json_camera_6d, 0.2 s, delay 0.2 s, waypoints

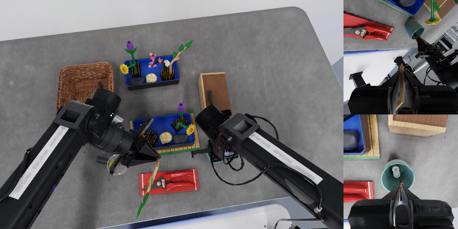R 145 117 661, 9 33 94, 98 -17 -3, 2. L -39 108 555, 77 44 47, 59 -77 -25, 7. Camera 743, 0 -36 -93
{"right": {"position": [0.145, 0.117, 0.661], "rotation": [-0.151, -0.929, 0.339, 0.985, -0.172, -0.033], "gripper": 0.002}, "left": {"position": [-0.039, 0.108, 0.555], "rotation": [-0.251, -0.470, 0.846, 0.593, -0.766, -0.249], "gripper": 0.007}}

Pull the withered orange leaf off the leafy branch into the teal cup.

{"right": {"position": [0.144, 0.125, 0.672], "rotation": [-0.153, -0.922, 0.355, 0.985, -0.172, -0.021], "gripper": 0.000}, "left": {"position": [-0.039, 0.106, 0.554], "rotation": [-0.246, -0.479, 0.843, 0.587, -0.766, -0.264], "gripper": 0.000}}
